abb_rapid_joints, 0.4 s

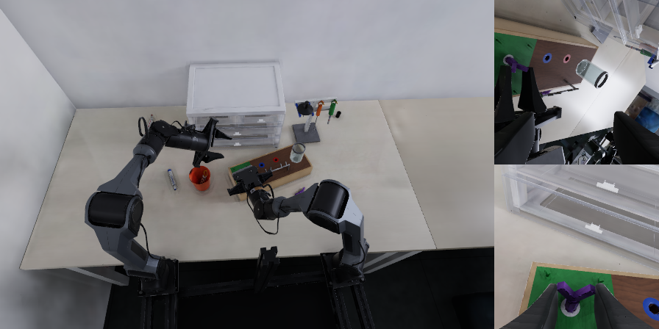R joints 54 112 -46 61 -45 -37, 326 9 91, 85 26 -45, 36 -92 14, 27. L joints -14 95 -68 -58 58 -22, 346 75 232, 20 -76 -61, 57 -42 71, 60. Camera -159 30 990, 50 -3 -87, -5 -100 1
T_ROB_R: MoveAbsJ [53.9,112.0,-46.3,60.8,-45.1,-37.1], vmax, fine, tool0;
T_ROB_R: g_MoveTo 27.0;
T_ROB_L: MoveAbsJ [-13.7,95.1,-68.5,-58.2,57.7,-22.0], vmax, fine, tool0;
T_ROB_L: g_MoveTo 60.0;

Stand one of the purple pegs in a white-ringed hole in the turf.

T_ROB_R: MoveAbsJ [53.8,112.7,-45.8,58.9,-45.4,-35.5], vmax, fine, tool0;
T_ROB_R: g_MoveTo 42.4;
T_ROB_L: g_MoveTo 59.8;
